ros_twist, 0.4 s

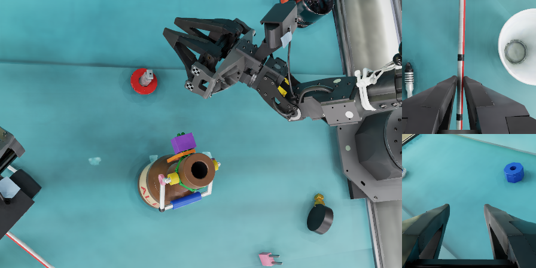R 173 -29 105, 62 74 -26, 67 -67 -32, 30. L -81 226 101, -37 -36 -86, -73 68 3, 5. Camera -114 199 696, 19 -38 -90, -9 -92 37

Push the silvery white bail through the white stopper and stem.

right_twist: {linear: {x: 0.032, y: -0.054, z: 0.095}, angular: {x: 0.04, y: 1.53, z: 0.02}}
right_gripper: {position: 0.022}
left_twist: {linear: {x: 0.121, y: -0.161, z: 0.123}, angular: {x: -0.37, y: 0.12, z: 0.22}}
left_gripper: {position: 0.000}
